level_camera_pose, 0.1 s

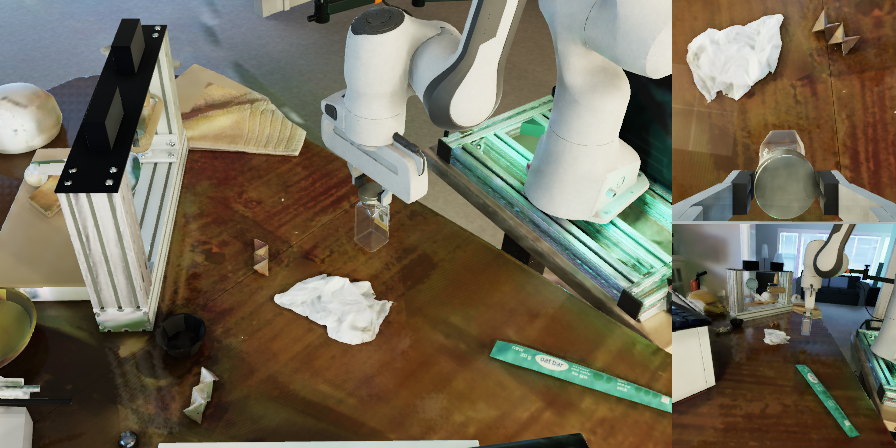R 57 742 906, 0 100 0, -65 0 76, 43. Camera 855, 0 67 74, 100 0 0
R514685477500600500435500576043

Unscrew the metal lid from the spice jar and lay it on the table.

R514685477500600500435500576042
